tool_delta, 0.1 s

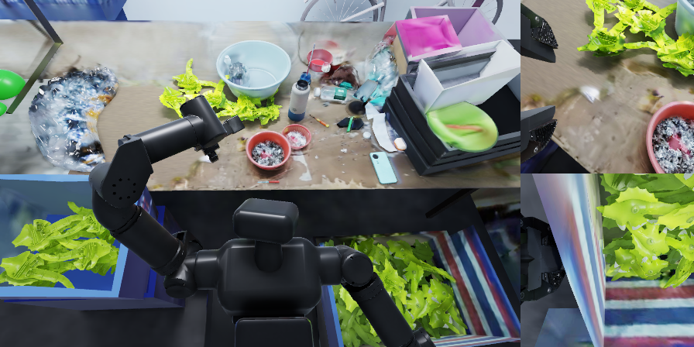R 762 1366 -107, 62 77 14, 78 -63 3, 0. L -191 856 598, -20 87 44, 50 48 -72, 59. Camera 1073, 2 87 49, 100 -2 0

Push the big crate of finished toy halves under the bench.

R547500506499511502501 L500500500500500500499
